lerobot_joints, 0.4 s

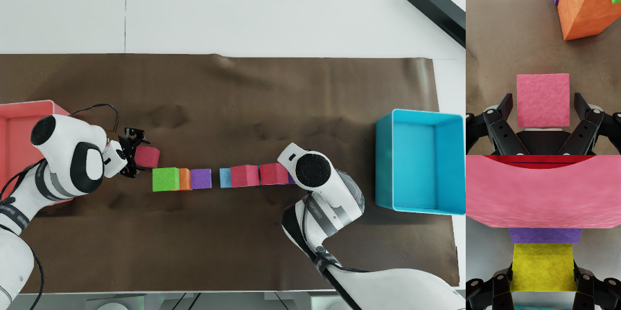R joints 39 11 -19 -126 -17 133 -59, 509 -257 56, 2 -28 -96, 100 7 0, 61. L joints -4 16 -7 -120 -25 134 110, 566 278 45, -5 -34 -94, -99 16 0, 87. Camera 461 16 899, 13 -3 -99, 0 -100 3
{"right_j1.pos": 39.4, "right_j2.pos": 10.6, "right_j3.pos": -18.9, "right_j4.pos": -126.3, "right_j5.pos": -17.4, "right_j6.pos": 132.8, "right_j7.pos": -59.3, "right_grip.pos": 70, "left_j1.pos": -3.6, "left_j2.pos": 16.3, "left_j3.pos": -7.4, "left_j4.pos": -119.8, "left_j5.pos": -24.5, "left_j6.pos": 134.4, "left_j7.pos": 109.6, "left_grip.pos": 99}

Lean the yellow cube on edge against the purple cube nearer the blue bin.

{"right_j1.pos": 39.6, "right_j2.pos": 10.8, "right_j3.pos": -19.2, "right_j4.pos": -126.2, "right_j5.pos": -17.2, "right_j6.pos": 132.8, "right_j7.pos": -59.3, "right_grip.pos": 24, "left_j1.pos": -3.6, "left_j2.pos": 15.8, "left_j3.pos": -7.4, "left_j4.pos": -120.1, "left_j5.pos": -24.8, "left_j6.pos": 134.2, "left_j7.pos": 109.7, "left_grip.pos": 100}
